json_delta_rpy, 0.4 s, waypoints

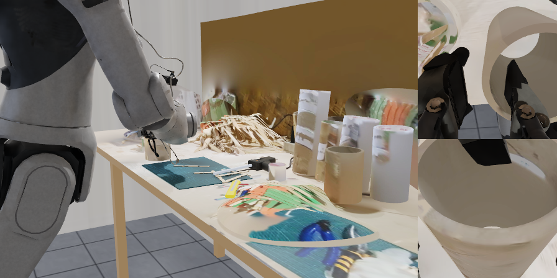R 321 251 88, 10 97 -23, 100 -10 1, 119. L 326 291 138, 31 -1 -95, -10 -99 -2, 28. Camera -192 -1137 341, 45 88 -19, 89 -46 -2

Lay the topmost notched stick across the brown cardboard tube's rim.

{"right": {"position": {"x": -4.5, "y": -59.3, "z": 5.9}, "rotation": {"roll": -5.2, "pitch": 4.1, "yaw": -9.3}, "grip": 1.00}, "left": {"position": {"x": 3.5, "y": 8.8, "z": 61.4}, "rotation": {"roll": -0.2, "pitch": -1.7, "yaw": 0.0}}}
